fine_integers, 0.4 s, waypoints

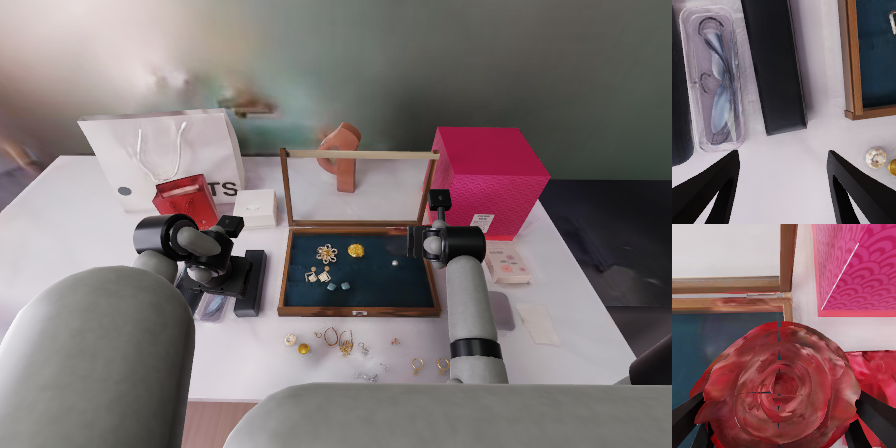R 575 -147 96, 69 -1 -73, -1 -100 1, 72. L 431 270 123, 31 -4 -95, -14 -99 0, 56. Base. Camera 63 62 677, 70 1 -72, 1 -100 0
57528,-14684,9632,29102,-33,11567,7201,43126,26981,12279,30711,-2106,4981,5570,0,0,0

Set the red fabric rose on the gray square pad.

47438,-25756,8330,29343,348,11278,6694,43134,26986,12281,30713,-2105,4988,5553,-4,-3,-2
